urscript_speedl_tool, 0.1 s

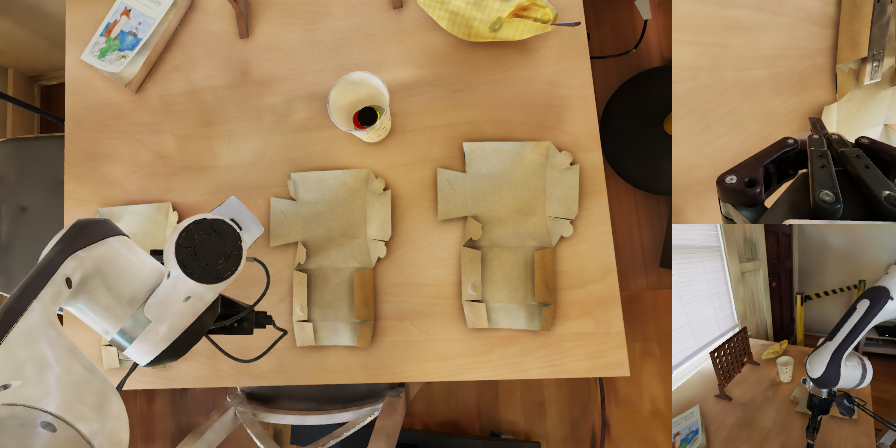R -436 809 51, -52 86 2, -86 -52 0, 1. Camera 848, -24 96 12, 97 24 0

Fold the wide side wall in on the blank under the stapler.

speedl(in_tool([-0.043, -0.022, 0.025, 0.00, 0.02, 0.01]), a=5)
rq_move(254)
